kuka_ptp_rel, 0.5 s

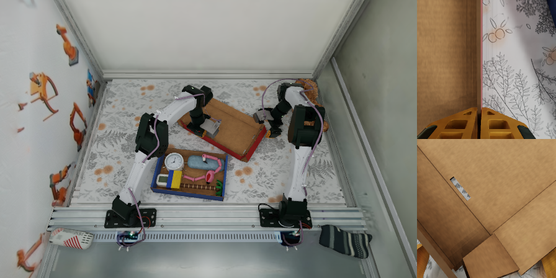R joints -3 138 112 -76 -25 -114, 418 -268 22, -16 43 -89, 95 30 -3, 91. L joints -35 143 128 -80 14 90, 370 25 38, -19 -18 -97, -84 54 6, 2. Camera -179 -1 946, 50 0 -87, 0 -100 0

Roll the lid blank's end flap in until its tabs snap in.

R: PTP_REL {A1 0.15, A2 -0.47, A3 -0.69, A4 0.23, A5 0.05, A6 -0.07}
R: GRIP(92.0)
L: PTP_REL {A1 -0.03, A2 0.09, A3 0.13, A4 0.17, A5 0.15, A6 -0.12}
L: GRIP(0.0)
